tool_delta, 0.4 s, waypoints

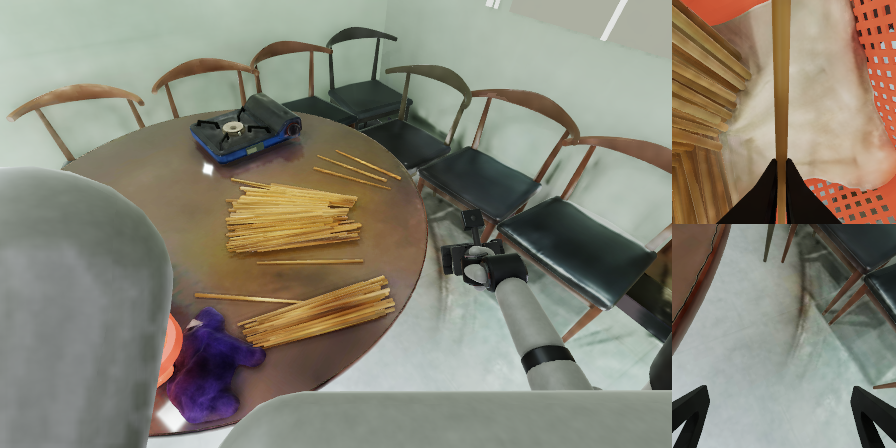R 326 631 523, 11 67 73, 98 -18 2, 89. L -457 534 212, 6 100 3, 38 0 -93, 5. Base. Camera 662, 1 71 70, 100 -1 0

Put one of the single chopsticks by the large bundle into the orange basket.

R500500500 L497501554499500500495 B500500500
